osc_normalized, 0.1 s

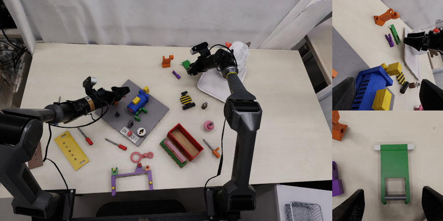R 594 -238 55, 42 27 -87, 54 -84 0, 61. L 406 92 121, 58 -73 -37, -18 -55 81, 69. Camera -3 0 859, 41 -11 -91, -2 -99 11

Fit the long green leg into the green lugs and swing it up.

[0.000, 0.000, 0.000, 0.000, 0.000, 0.000, -0.24, 0.000, 0.000, 0.000, 0.000, 0.000, 0.000, -0.38]
